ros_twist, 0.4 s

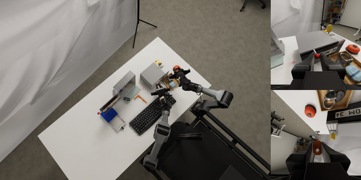R 354 -341 209, 64 -45 -62, 44 88 -19, 25. L 383 -175 99, 83 -45 -34, -47 -88 4, 17. Camera 189 252 1434, 21 -19 -96, -68 -73 -1

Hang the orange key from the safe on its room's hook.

right_twist: {linear: {x: -0.001, y: 0.001, z: -0.002}, angular: {x: 0.00, y: 0.00, z: 0.00}}
right_gripper: {position: 0.015}
left_twist: {linear: {x: 0.000, y: 0.000, z: -0.025}, angular: {x: 0.09, y: 0.00, z: 0.03}}
left_gripper: {position: 0.015}
